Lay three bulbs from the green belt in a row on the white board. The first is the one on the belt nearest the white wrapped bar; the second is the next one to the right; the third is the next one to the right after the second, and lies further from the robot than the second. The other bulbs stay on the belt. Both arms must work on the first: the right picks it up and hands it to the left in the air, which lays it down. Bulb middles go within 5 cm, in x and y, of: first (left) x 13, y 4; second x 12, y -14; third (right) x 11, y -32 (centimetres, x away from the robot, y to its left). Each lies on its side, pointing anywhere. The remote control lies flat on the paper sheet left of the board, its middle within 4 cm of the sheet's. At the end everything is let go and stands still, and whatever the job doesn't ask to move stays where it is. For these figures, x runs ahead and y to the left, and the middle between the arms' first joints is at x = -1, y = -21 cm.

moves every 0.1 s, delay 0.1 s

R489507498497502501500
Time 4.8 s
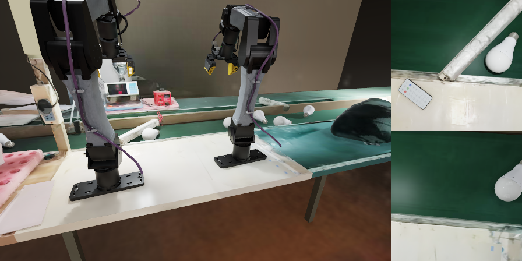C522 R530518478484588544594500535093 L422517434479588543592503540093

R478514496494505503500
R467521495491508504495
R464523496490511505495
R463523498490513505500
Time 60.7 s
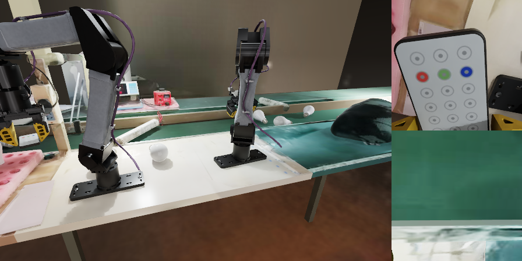C522 R561568485505592540594482529089 L387554364497600498581504559044

R528488544514497499500
R530486546514497499500
R537487550515498499500
R530488542513498499500
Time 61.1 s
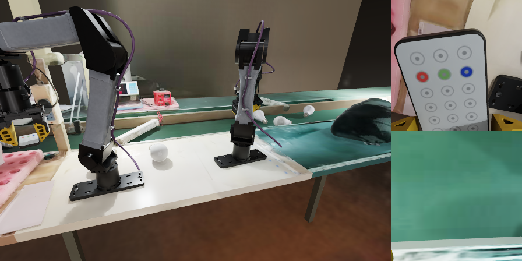C522 R570568493505589544595481527089 L387554364497600498581504559044

R529489542513498498500
R531489544514498498500
R538489549514498498500
R531490541513498498500
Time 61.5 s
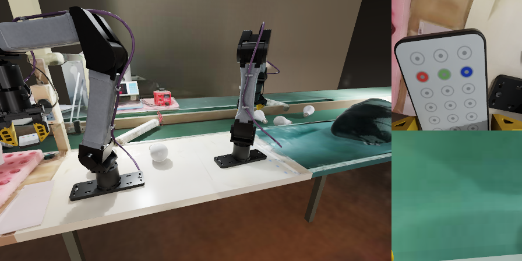C522 R578569501506587549595480524089 L387554364497600498581504559044

R531490542513498498500
R532491543514498498500
R539492549514499498500
R532493540513499498500
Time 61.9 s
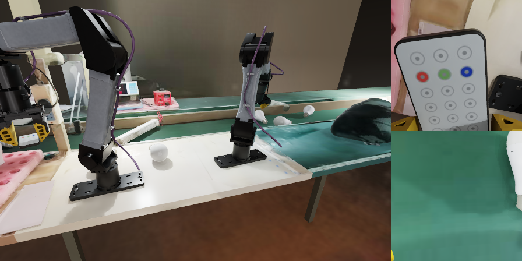C522 R586569509506584553595479522089 L387554364497600498581504559044

R531494541512498498500
R529495541512498498500
R532496543512498498500
R530498538511498498500
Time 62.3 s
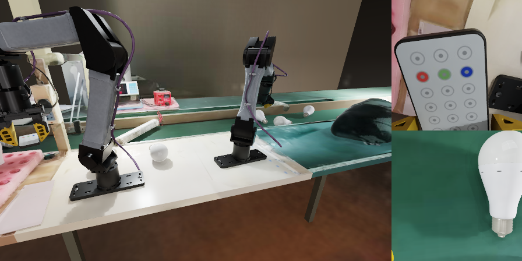C522 R593571518507582557596478520089 L387554364497600498581504559044

R524495530510498498500
R521494528509498497500
R519495526509498497500
R519496526508497497500
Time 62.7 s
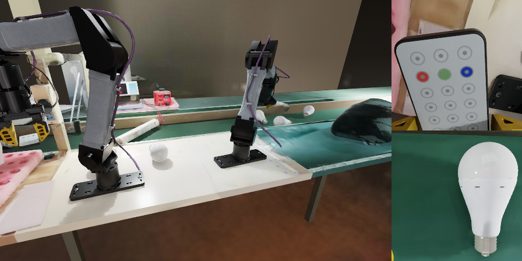C522 R598572523507580559596478518089 L387554364497600498581504559044

R518498523507498498500
R517497522507498498500
R516497520507498498500
R516498519506498498500
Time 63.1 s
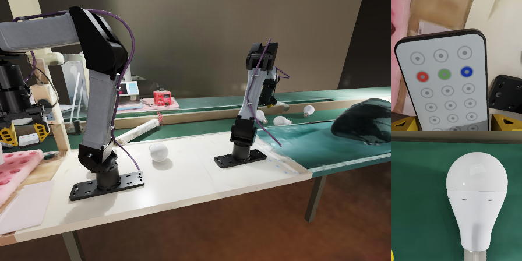C522 R601573527507579560596477518089 L387554364497600498581504559044

R516499519506498498500
R514498517506498498500
R512498514505498499500
R511497512505498499500
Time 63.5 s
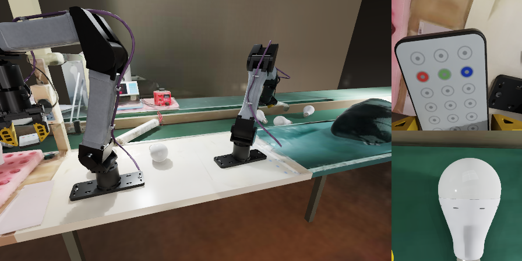C522 R602573529508579561596477518089 L387554364497600498581504559044

R510497512505498499500
R510498510505498499500
R509499510505498499500
R509499510505498499500
R509499510505498499500
R509499510505498499500
R509499510505498499500
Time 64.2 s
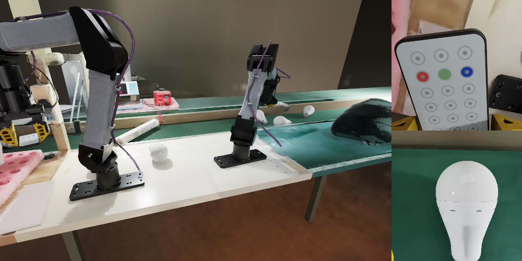C522 R602573529508579561596477518089 L387554364497600498581504559044

R509498510505498499500
R507496509504498498500
R503494507503499498500
R501495506503499498500
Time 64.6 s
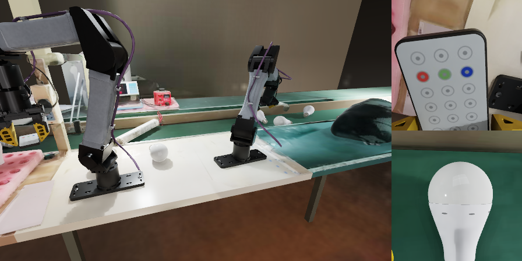C522 R604574531507577563595476518089 L387554364497600498581504559044

R501496505
R501496505
R500497504
R500497503
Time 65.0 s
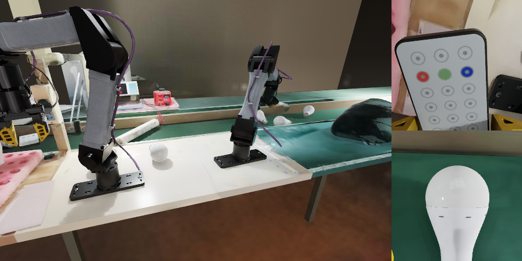C522 R605573531507576564595475518089 L387554364497600498581504559044

R500498503
R500497503
R500498503
R500498503
R500498503
R500498503
R500498503
R500498503
R500498503
R499499502
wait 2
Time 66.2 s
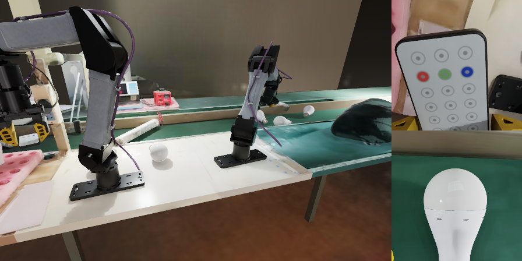C522 R605573532508576565595475518089 L387554364497600498581504559044

R496508509497502500500 L502508493500503500500
R494516516493504499500 L504517485500505500500
R497523520492505499500 L505526477500509500500
R495530517489506499500 L502528474500512503500
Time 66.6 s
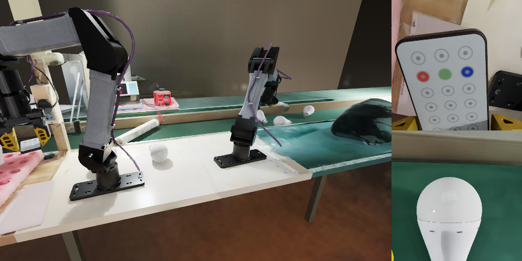C522 R606574536509575565595473518089 L389558361501600498581500559044

R497532509488507500500 L498526474500514505500
R501529503489508500500 L496528475499516507500
R503525500491507501500 L495530476499517508500
R502522499493506501500 L495531477499517507500
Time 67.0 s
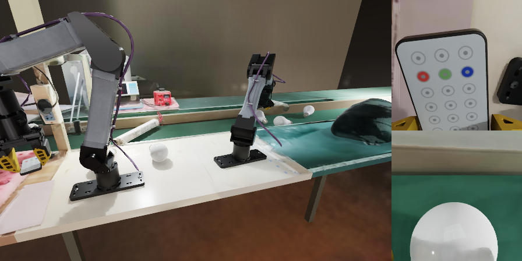C522 R605581543511578561595473518089 L393568353503600500585497553044

R502520502494505500500 L492531481498515507500
R501519503495504500500 L490529485498512507500
R501517505496504499500 L490528489498510506500
R500514504496504499500 L490522490498507505500
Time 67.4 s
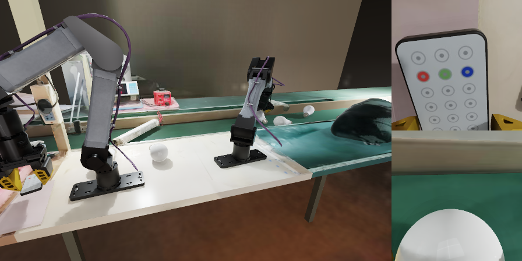C522 R606586545511579560595474517089 L394579348501600500590499544044

R500510500496504499500 L489518492498505505500
R500506497496503500500 L490515494498504504500
R500504495496503500500 L492513495499503503500
R500504495496503500500 L494509496499502503500
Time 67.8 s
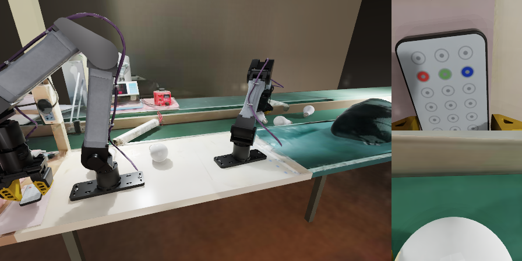C522 R605588546511580559595474517089 L393585347499600500591501541044

R500504494496503500500 L495508497499502503500
R500504494496503500500 L496509498499502502500
R500505494496503500500 L496510499
R500505494496503500500 L496510498
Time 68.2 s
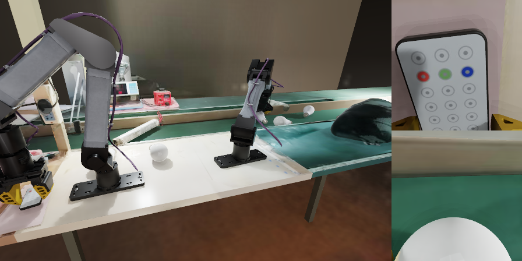C522 R605588546512580559595474517089 L392587347498600499592502540044

R500505494496503500500 L496507498
R500504494496503500500 L496504499
R500505494496503500500 L496502499
R500504495496503500500 L497502499
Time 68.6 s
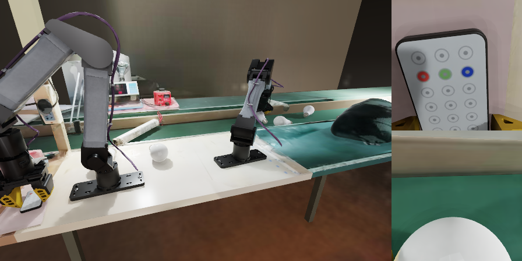C522 R605588546512580559595474517089 L392589346498600499592502540044

R499504495496503500500 L498502499
R499504495496503500500 L498502499
R499504495496503500500 L498502500
R499504495496503501500 L498502500
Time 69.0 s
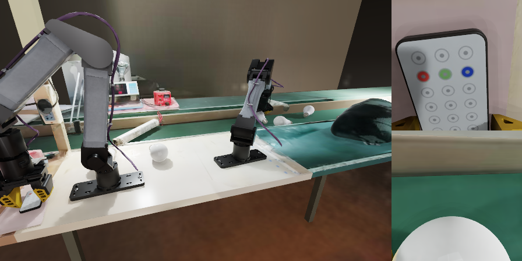C522 R606588546512580559595473516089 L392589346498600499592503540044

R499504495496502501500 L498502500
R498504495496502501500 L498502500
R498505495496502501500 L498502500
R498506494496502501500 L498501500
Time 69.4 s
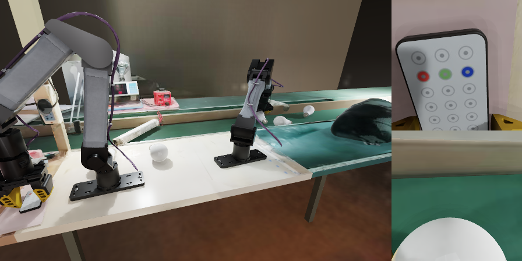C522 R606588546512580559595473516089 L392589346498600499592503540044

R498506494496502501500 L498501499
R498506494496502501500
R498506494496502501500
R498506494496502501500
R498506494496502500500
R498505496497501500500
R498504497
R498503498
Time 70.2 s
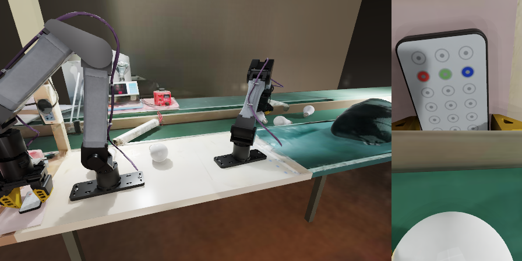C522 R606589545513581557595474515089 L392589346498600499592503539044

R499503498
R499503498499501500495 L499501500500500501521
R498503498499501500495 L500500500500500501521
R498503498499500500492 L501500501500500500513
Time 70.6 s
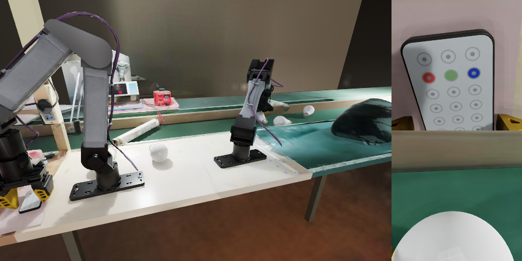C522 R606589545513581557595474515086 L390589346496600498592505539057

R498503498499500500492 L507501503
R498503498499500500492 L507501503
R498503498499500500492 L507500503
R498503498499500500492 L507500503
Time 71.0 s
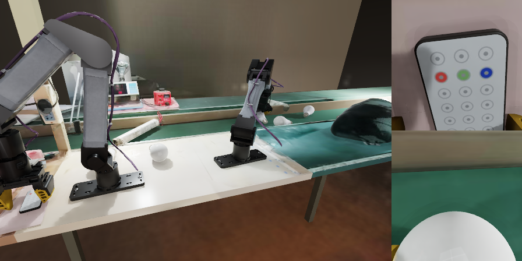C522 R606589545513581557595474515075 L390589345495600498592506539063

R498503498499500500492 L507501503
R499503498499500500492 L507500503
R499503498499500500492 L507501503
R499502498499500500492 L507500503
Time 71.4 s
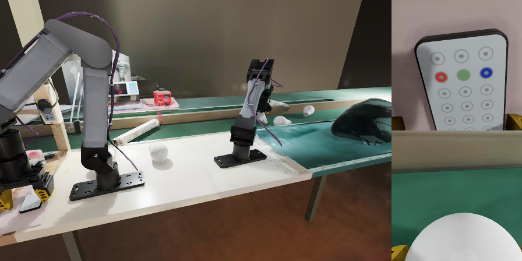C522 R606589545513581557595474515066 L390589345495600498592506539063

R499502498499500500495 L507500503
R499502498499500500495 L507500503
R498492492499500500506 L507487503
R497481486 L507473503
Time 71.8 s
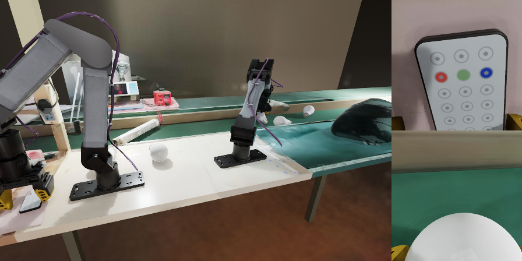C522 R606589545513581557595474515066 L390589345495600498592506539063

R495463475 L507450504
R493444466 L505429504
R490428460501500500500 L507419513501497499500
R494433474504500499500 L514443515503497497500
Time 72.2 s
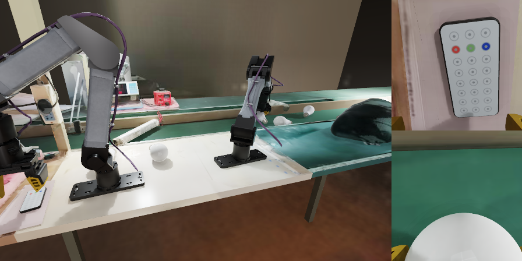C522 R602585538511584553596477516066 L388576345492600497592508538064

R492432473505500499500 L522447525505495494500
R488448472504501501500 L524455532506492494500
R480460464501501503500 L519451538505492497500
R477462464502502504500 L519454540505491499500
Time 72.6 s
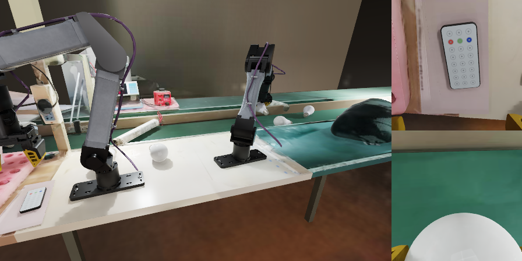C522 R598571530512584553596477516066 L389562350494600498592506538064

R482464475503501503500 L519465531505490498500
R479468478504502503500 L518467531505489502500
R474473477505501504500 L518467534506489505500
R466478472504501504500 L517462540506490510500
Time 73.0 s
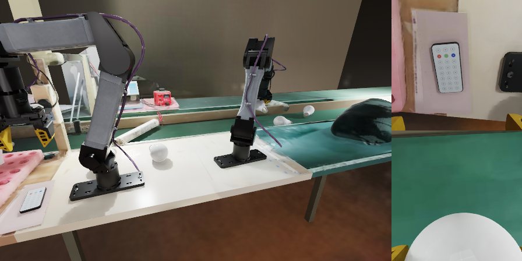C522 R593566521510585551597480513066 L391553359493600500591507541064

R473476481505501503500 L514467532506490509500
R473474484507501503500 L513472526507489507500
R471478481506502503500 L512476522507489505500
R465482475505502504500 L511474525508491506500
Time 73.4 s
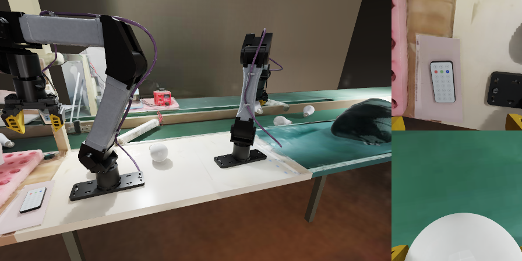C522 R584566513507587549598485512066 L393546369484599503589513545064

R475479485507501502500 L510477518507492506500
R477478486507502502500 L509481510506492504500
R477480484507503502500 L508487504504493502500
R473483482506503502500 L507488504503495502500
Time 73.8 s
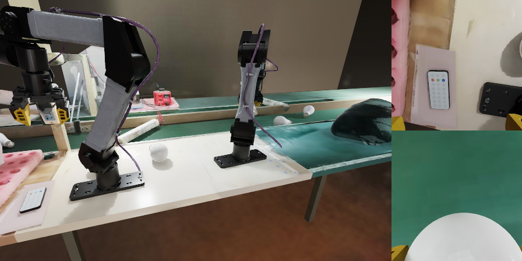C522 R575565506504587548599489511066 L394543373480598505586515548064

R477481486507502501500 L507488504503496502500
R484482489507503501500 L506488503503497502500
R489485489506503500500 L506488502503497503500
R491487490505503500500 L506488503503497503500
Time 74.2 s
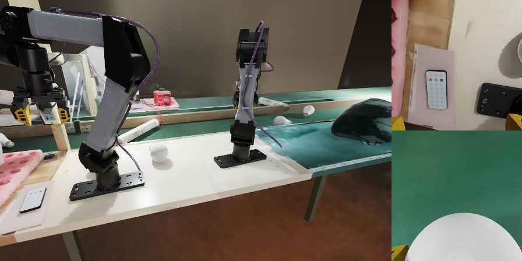C522 R567565500502587548599492510066 L394543374481598505586514550064

R492486493505502500500 L506488503503497503500
R494485494505502499500 L506488502503497503500
R494486494505501499500 L506488502503498503500
R494487494505501499500 L506488502503498503500
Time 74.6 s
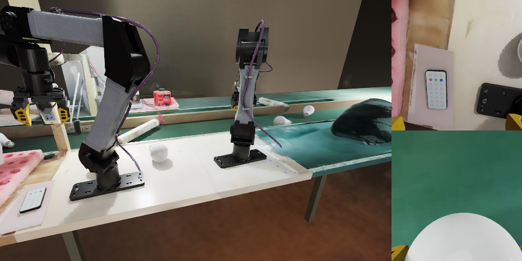C522 R564565497502588548599493509066 L394543374481598505586514550064

R497486498506501500500 L506488503503498503500
R500484503506500500500 L506488503503498503500
R501484504506500499500 L506488503503498503500
R501484504506500499500 L506488503503498503500
